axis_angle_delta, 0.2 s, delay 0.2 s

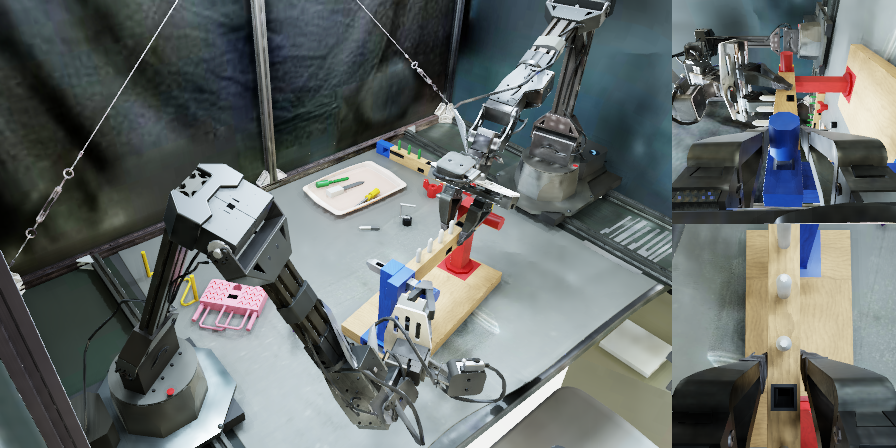R -97 -41 155, -9 45 -89, 98 20 0, 20. L -166 95 156, 44 -90 2, 0 -2 -100, 23. Camera -573 586 755, 63 -49 -60, -62 -79 0

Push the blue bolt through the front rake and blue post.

right position: 0.0 0.0 0.0; rotation: 0.10 -1.00 0.02 0.1; gripper: 0.0
left position: 3.1 -0.1 -0.3; rotation: 0.10 -0.08 0.99 3.7; gripper: 0.0
